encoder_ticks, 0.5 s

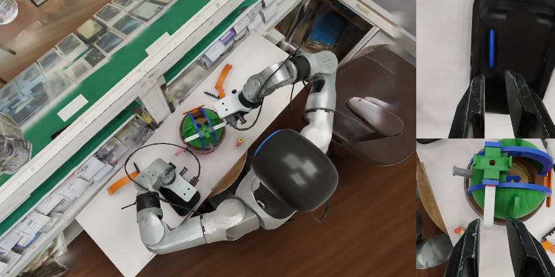R joints -88 -69 50 -29 98 73 10, 224 -47 189, 13 48 -87, 97 -26 0, 21. L joints -67 76 -76 1 5 -54 -77, 189 193 50, -25 -4 -97, -17 99 0, 16. Camera 82 155 919, 18 -16 -97, -67 -74 0
1046,1268,2613,1715,3166,2879,2163,21,1289,2910,1187,2060,2109,1430,1175,16

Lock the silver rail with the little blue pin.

1046,1268,2613,1715,3166,2879,2163,21,1335,2886,1191,2063,2182,1453,1231,15
